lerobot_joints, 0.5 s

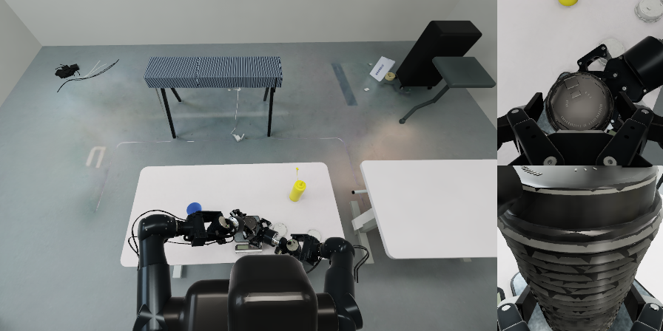R joints 49 -15 -22 69 66 27 8, 349 -13 65, 45 78 -44, 87 -50 0, 84. L joints -82 12 15 -92 -102 21 -19, 351 -16 167, 28 -50 -82, -87 -50 0, 87. Camera 56 4 1252, 49 -1 -87, -2 -100 1
{"right_j1.pos": 49.0, "right_j2.pos": -14.6, "right_j3.pos": -21.5, "right_j4.pos": 69.3, "right_j5.pos": 66.1, "right_j6.pos": 27.0, "right_j7.pos": 8.2, "right_grip.pos": 96, "left_j1.pos": -81.7, "left_j2.pos": 11.8, "left_j3.pos": 14.8, "left_j4.pos": -91.5, "left_j5.pos": -101.7, "left_j6.pos": 21.4, "left_j7.pos": -19.3, "left_grip.pos": 99}

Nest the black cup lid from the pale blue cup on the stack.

{"right_j1.pos": 49.0, "right_j2.pos": -14.6, "right_j3.pos": -21.5, "right_j4.pos": 69.3, "right_j5.pos": 66.1, "right_j6.pos": 27.0, "right_j7.pos": 8.2, "right_grip.pos": 100, "left_j1.pos": -81.7, "left_j2.pos": 16.5, "left_j3.pos": 15.8, "left_j4.pos": -97.3, "left_j5.pos": -100.7, "left_j6.pos": 20.1, "left_j7.pos": -20.4, "left_grip.pos": 100}
